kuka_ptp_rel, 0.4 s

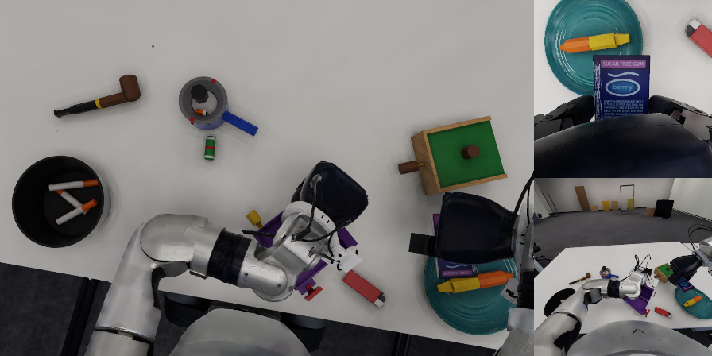R joints -92 -58 122 41 -87 -75 -87, 262 -243 132, -15 -26 -95, -28 94 -21, 49, tips -21 51 120, -23 115 120, -53 46 56. L joints -55 7 -73 -9 43 69 -50, 263 -67 88, -22 0 -98, 76 -63 -17, 3, tips 4 79 120, 10 98 119, 51 52 62. Camera 234 20 751, 10 2 -99, 22 -98 0

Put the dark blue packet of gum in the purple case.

R: GRIP(1.9)
L: PTP_REL {A1 3.26, A2 -1.61, A3 -2.83, A4 2.15, A5 1.04, A6 -1.47, A7 3.91}
L: GRIP(0.0)
